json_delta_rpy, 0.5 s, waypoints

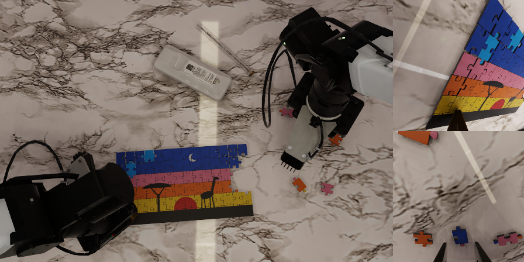R 298 -215 23, -2 -6 -100, 53 84 -6, 28. L 144 88 17, 20 -43 -88, 52 -71 47, 0. Camera -2 -4 859, 32 -1 -95, 2 -100 2

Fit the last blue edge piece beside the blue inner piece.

{"right": {"position": {"x": -2.8, "y": 0.0, "z": -10.2}, "rotation": {"roll": 0.7, "pitch": 0.4, "yaw": 0.1}}, "left": {"position": {"x": -2.6, "y": 5.7, "z": -5.8}, "rotation": {"roll": 1.6, "pitch": 1.1, "yaw": 0.0}}}
